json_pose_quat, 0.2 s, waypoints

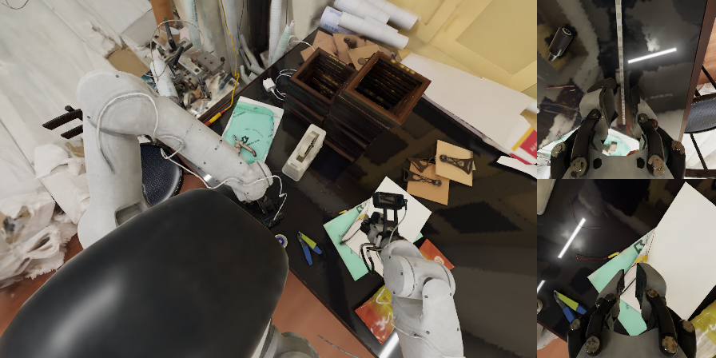R 422 -261 128, 51 29 -81, 50 -87 0, 14. L 278 78 15, 0 -1 -100, -91 40 -1, 17. Camera 179 -47 786, 23 16 -96, 59 -81 1
{"right": {"position": [0.422, -0.261, 0.128], "rotation": [0.079, -0.919, -0.244, -0.299], "gripper": 0.014}, "left": {"position": [0.278, 0.078, 0.015], "rotation": [0.000, 0.546, -0.838, 0.003], "gripper": 0.017}}

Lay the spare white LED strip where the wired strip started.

{"right": {"gripper": 0.016}, "left": {"position": [0.278, 0.078, 0.010], "rotation": [0.001, 0.547, -0.837, 0.003], "gripper": 0.018}}
